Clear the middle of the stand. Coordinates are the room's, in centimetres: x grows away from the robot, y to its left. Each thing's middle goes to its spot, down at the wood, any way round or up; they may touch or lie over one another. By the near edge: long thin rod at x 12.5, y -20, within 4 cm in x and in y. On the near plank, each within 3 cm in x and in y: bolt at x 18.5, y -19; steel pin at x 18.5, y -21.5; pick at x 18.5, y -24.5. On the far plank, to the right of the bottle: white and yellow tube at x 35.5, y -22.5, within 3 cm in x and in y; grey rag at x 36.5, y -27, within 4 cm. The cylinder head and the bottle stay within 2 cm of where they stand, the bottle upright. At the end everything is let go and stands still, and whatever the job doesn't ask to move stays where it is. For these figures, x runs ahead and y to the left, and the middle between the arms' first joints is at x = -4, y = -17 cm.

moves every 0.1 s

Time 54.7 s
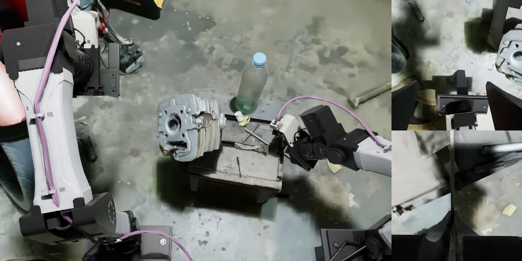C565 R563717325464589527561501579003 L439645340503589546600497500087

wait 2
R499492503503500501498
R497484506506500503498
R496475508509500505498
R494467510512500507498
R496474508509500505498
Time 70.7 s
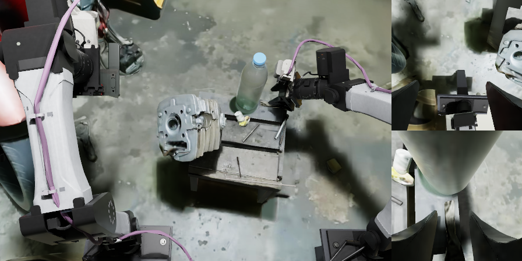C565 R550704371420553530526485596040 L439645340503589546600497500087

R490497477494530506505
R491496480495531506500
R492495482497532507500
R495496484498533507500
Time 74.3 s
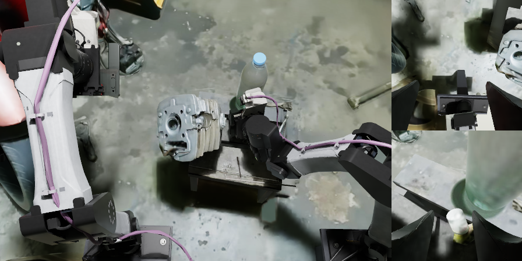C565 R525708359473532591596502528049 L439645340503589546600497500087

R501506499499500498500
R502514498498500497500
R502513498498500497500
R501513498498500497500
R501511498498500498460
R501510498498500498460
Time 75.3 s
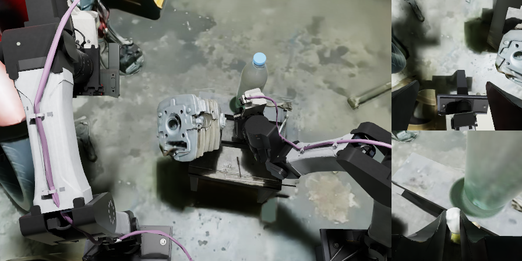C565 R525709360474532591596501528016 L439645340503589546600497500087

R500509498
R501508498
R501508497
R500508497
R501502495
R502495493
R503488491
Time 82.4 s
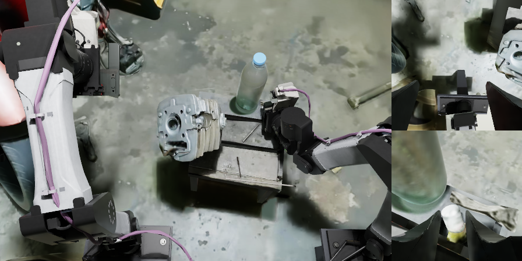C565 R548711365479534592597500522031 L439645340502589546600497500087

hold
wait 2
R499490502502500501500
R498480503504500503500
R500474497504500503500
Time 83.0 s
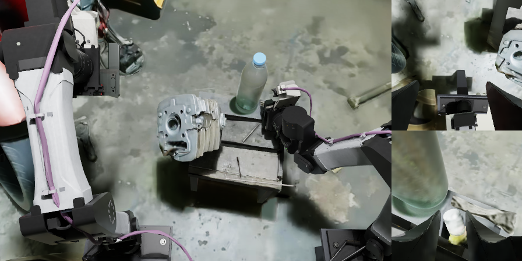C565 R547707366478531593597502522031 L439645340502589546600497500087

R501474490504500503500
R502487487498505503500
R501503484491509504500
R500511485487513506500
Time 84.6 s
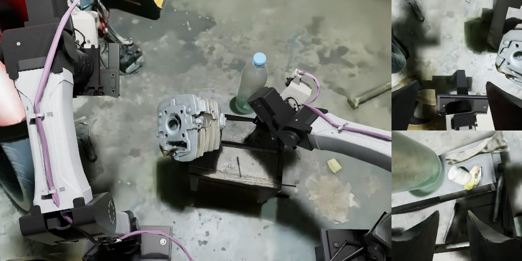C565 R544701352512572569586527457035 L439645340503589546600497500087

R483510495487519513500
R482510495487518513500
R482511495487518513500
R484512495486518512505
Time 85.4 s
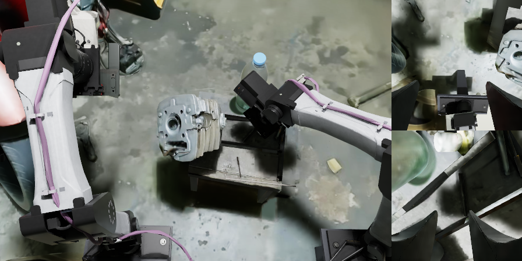C565 R536702348514590541558526423040 L439645340502589546600497500087

R493529495488511502500
R494531493489507499500
R497529495491504497500
R498525497493502497500
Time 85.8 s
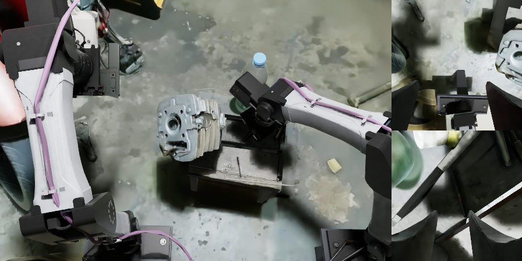C565 R535708347515594532551520416040 L439645340502589546600497500087

R500522498495501496500
R501521498495500496500
R502521499495500495500
R501521499495500495500
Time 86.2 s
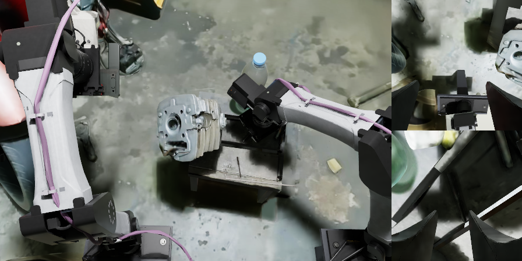C565 R534711347516594530551518416040 L439645340502589546600497500087

R502521498495500495500
R502518498496500496500
R502515498497500496500
R502513498497500496500
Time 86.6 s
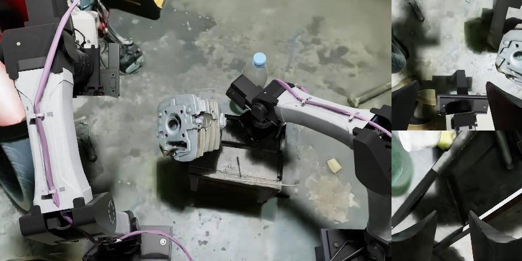C565 R534713346517594528551516415040 L439645340502589546600497500087

R502514499497500496500
R503513499497500496500
R503513499497500497500
R503511499498500497500
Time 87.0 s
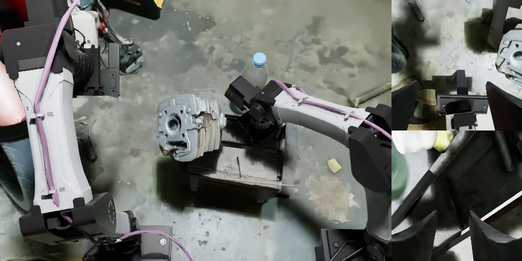C565 R535715346519595527551514415040 L439645340502589546600497500087

R502506499
R501503500
R501503500
R501503500
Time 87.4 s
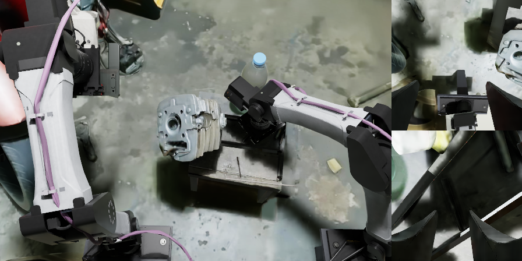C565 R535715346519595526551513415040 L439645340502589546600497500087

R502503500
R502503500
R502503499
R502503499
R502503500
R502503500
R502502499499500499461
R502501499499500499461
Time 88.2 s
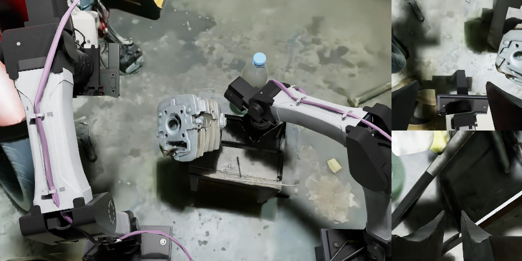C565 R535716346520595525551512415013 L439645340502589546600497500087

R501500500500500500482
R500499499500499500495
R500499499500499500495
R500499499500499500495
R499491501501499502495
R498484502503499503495
R496475503505499505495
R494466504506499507495
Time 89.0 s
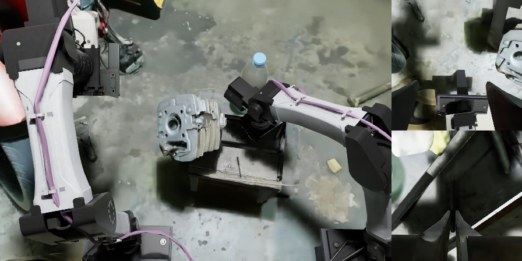C565 R535716346521594526551512415006 L439645340502589546600497500087

R495466504506499507495
R495468504506499506495
R496474502505499505495
R497478502504499504495
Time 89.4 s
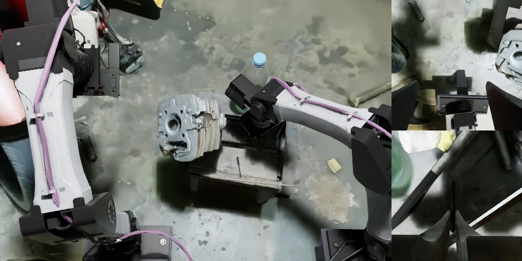C565 R535713347519594528551515415006 L439645340502589546600497500087

R497479502504499504495
R497478502504499504495
R497481502503499504495
R498488501502499502495
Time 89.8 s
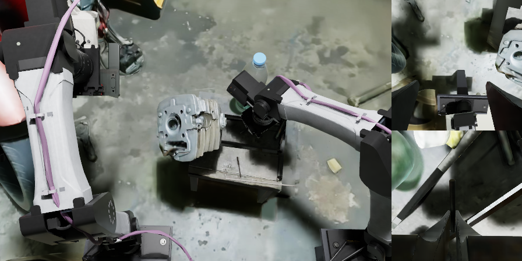C565 R534708347515594531550519416006 L439645340502589546600497500087

R499496499
hold
hold
R500501495500496500495
R500500491500493500495
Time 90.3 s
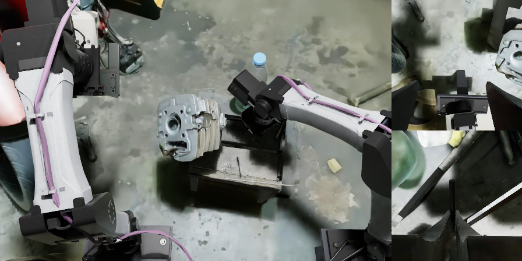C565 R534707347515594531551520416006 L439645340502589546600497500087

R500500484501487500495
R498499478501482500495
R496499473501477499495
R496499471500475499495
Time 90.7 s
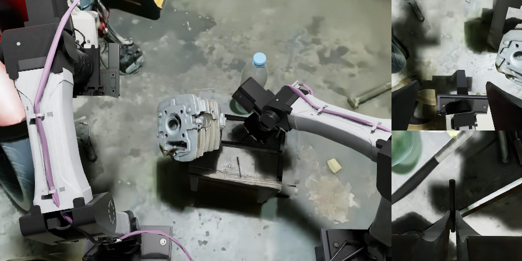C565 R534706342509593537565523427006 L439645340502589546600497500087

R496500470500475498495
R496501470500475498495
R496502471500475499495
R496502472500474499495
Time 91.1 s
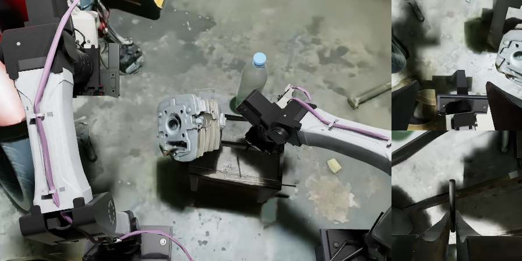C565 R534705334500591541580524446006 L439645340502589546600497500087

R497504475499474499495
R497504477499474498495
R499512477497480496495
R499518477495485495495
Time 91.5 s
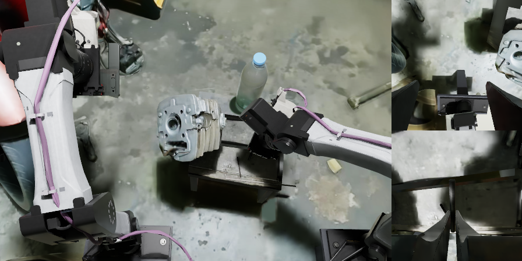C565 R534706329493591540591522465006 L439645340502589546600497500087

R499520478494490495495
R499516484495494497495
R500519488495497497495
R501521490495498497495
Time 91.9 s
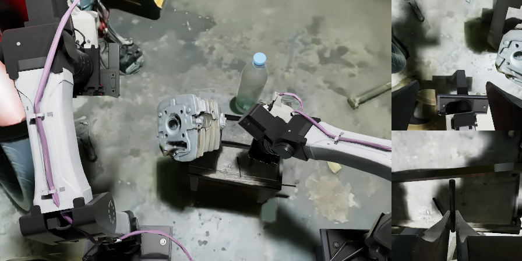C565 R534707326494592539593519469006 L439645340502589546600497500087

R501523490494498496495
R501525490494498496495
R502525490494498495495
R502524490494499496495
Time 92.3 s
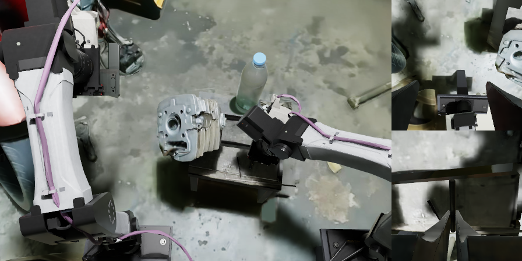C565 R535710325496593537594517469006 L439645340502589546600497500087

R501523490494499496495
R501520491495499496495
R500518491495499497495
R500515492496499498495
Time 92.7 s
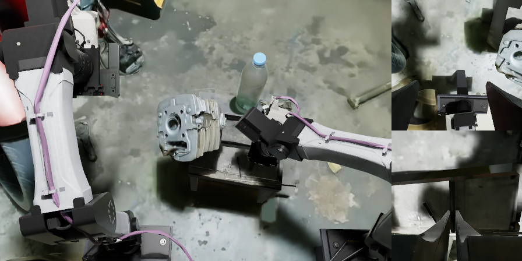C565 R535712325497593536594515469006 L439645340502589546600497500087

R500515492496499498495
R500515492496499498495
R500515492496499498495
R500512493496499498518
R500507495497499499518
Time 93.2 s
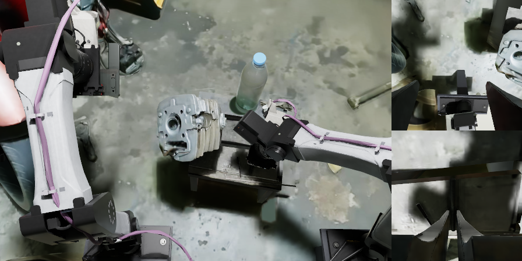C565 R535715323499594533594512469009 L439645340502589546600497500087

R499502498499500500514
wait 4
R498489502502500503500
R495478504504500506500
R494467505506500509500
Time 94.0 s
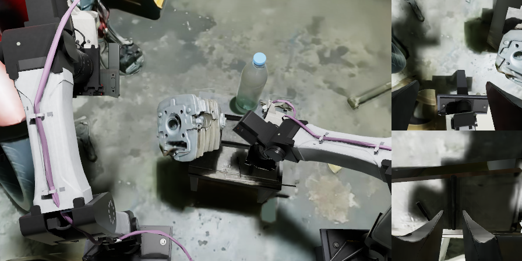C565 R534714323497594533594513470023 L439645340502589546600497500087

R492458507509500511500
R504464517509504506512
R518477527509509499512
R521486528507509496507
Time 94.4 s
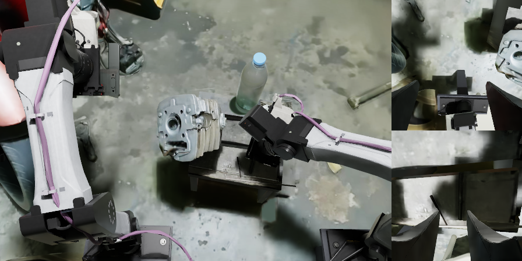C565 R536708325494592538593519468034 L439645340502589546600497500087

R526485536509512494514
R526484540510513493514
R527484545511514492508
R527486544511514491514
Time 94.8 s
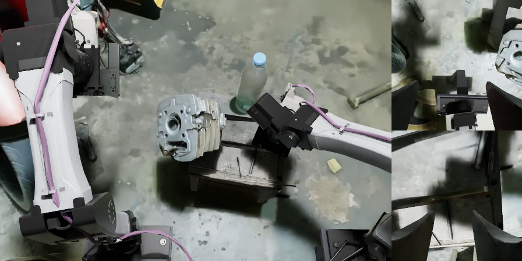C565 R544707334507590542590513459050 L439645340502589546600497500087

R525488539511514491514
R521488534510513492508
R517487530510512494500
R514491525507509496500
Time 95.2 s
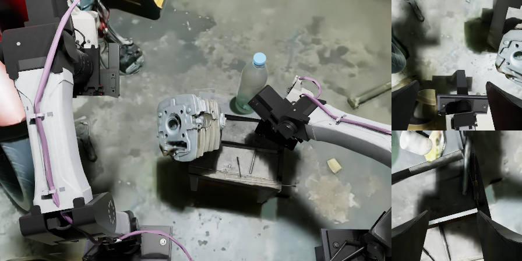C565 R550707341518587546587508451061 L439645340502589546600497500087

R512495521505507496500
R510497518503505497500
R508497516503504497500
R506496516503503498500
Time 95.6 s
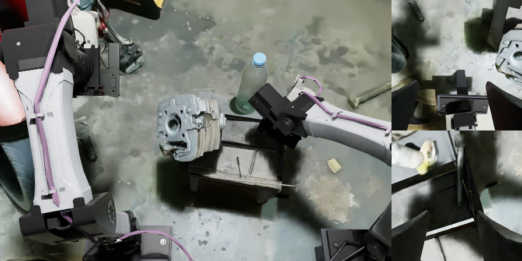C565 R552709343523587544585504448061 L439645340502589546600497500087

R506495516503503498500
R506496516503503498500
R505494515503502498500
R504492514504501499500
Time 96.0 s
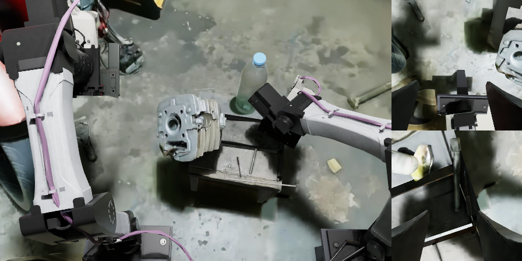C565 R553711344525587543585502447061 L439645340502589546600497500087

R502489514504501499500
R502489513504501499500
R502489513504501500500
R502489513504501499500
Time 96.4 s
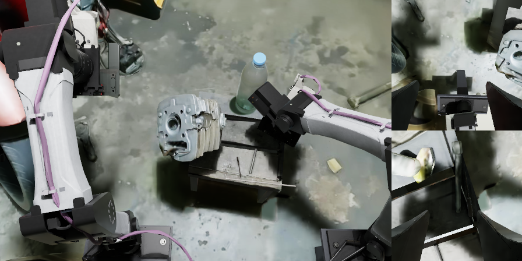C565 R553711345525586544585502447061 L439645340502589546600497500087

R502491510503501499500
R501494506
R502498502
hold
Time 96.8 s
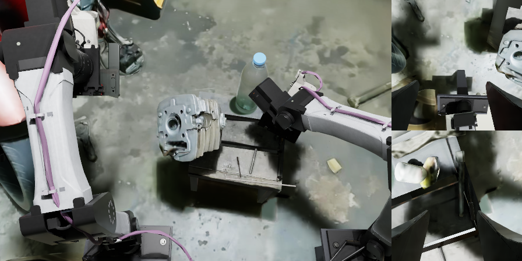C565 R554709347526585546584503446061 L439645340502589546600497500087

hold
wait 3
R500506499499500499500
R502513498497500498500
R503520496496500497500
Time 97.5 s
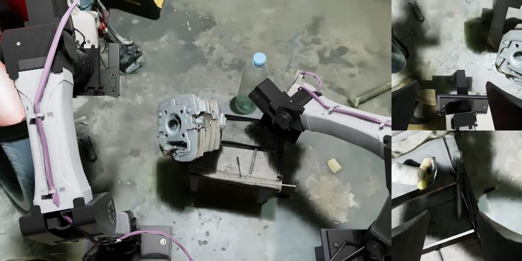C565 R554710347527585545584501446061 L439645340502589546600497500087

R504522495495500496500
R502515496497500497500
R501509498
R500503499
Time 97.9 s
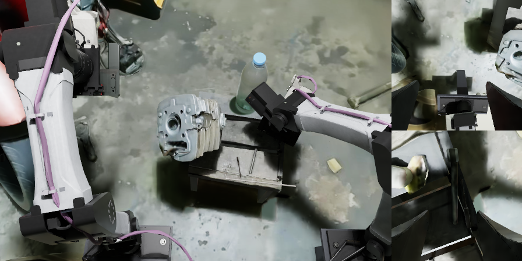C565 R555715346530586541584496446061 L439645340502589546600497500087

R500502499
R500502499
R500502499
R500502499500500500460
R500502499500500500460
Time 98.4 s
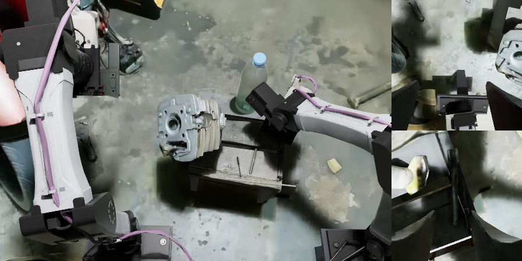C565 R555715346530586541584496446033 L439645340502589546600497500087

R500502499499500500460
R500502498499500500479
R500502498499500500489
R500502498499500500489
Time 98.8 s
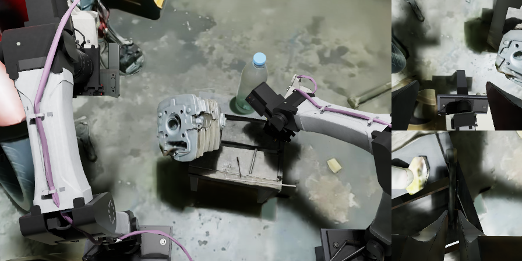C565 R555715346530586541584497446012 L439645340502589546600497500087

R501502498499500500489
R501502498
R497494499501499502490
R493486499503498503490
R488477498505497505490
R484468498507496507490
R485469498507496507490
R490475499506498506490
R495484499503499504490
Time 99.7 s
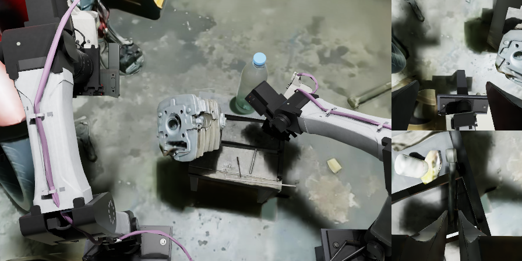C565 R552710346526585546586502448013 L439645340502589546600497500087

R496488499502499503490
R496488499502499503490
R496488499503499503490
R496489499502499503490
R497493499
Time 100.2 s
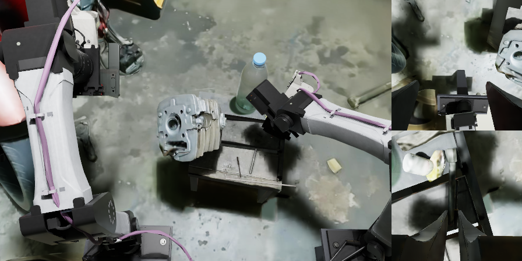C565 R551707346523585548586505449013 L439645340502589546600497500087

R499498499
hold
hold
hold
R497500490500498500490
